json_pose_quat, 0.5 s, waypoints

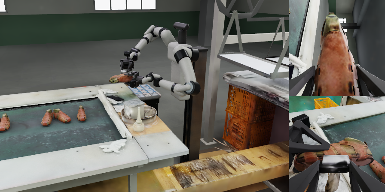R 388 -109 292, 49 79 -38, 87 -49 10, 41. L 395 -57 246, 78 -63 0, 0 0 100, 60. Camera 913 1764 804, -32 -88 -34, -94 34 0
{"right": {"position": [0.388, -0.109, 0.292], "rotation": [0.244, -0.704, -0.442, -0.500], "gripper": 0.041}, "left": {"position": [0.395, -0.057, 0.246], "rotation": [0.638, 0.638, 0.305, 0.303], "gripper": 0.060}}

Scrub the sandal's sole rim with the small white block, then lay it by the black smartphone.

{"right": {"position": [0.423, -0.121, 0.286], "rotation": [0.246, -0.706, -0.444, -0.494], "gripper": 0.000}, "left": {"position": [0.394, -0.058, 0.249], "rotation": [0.642, 0.638, 0.300, 0.302], "gripper": 0.019}}
